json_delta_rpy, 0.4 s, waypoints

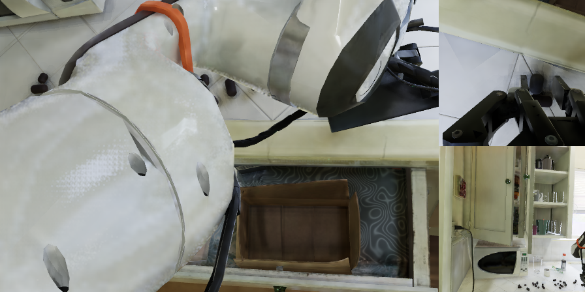R 434 -429 28, -2 1 -100, 20 98 1, 34. Camera 174 -311 711, 38 11 -92, -35 -90 -26

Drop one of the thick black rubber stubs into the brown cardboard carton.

{"arm": {"position": {"x": 0.4, "y": -1.5, "z": -20.0}, "rotation": {"roll": -1.0, "pitch": -0.8, "yaw": 0.2}}}
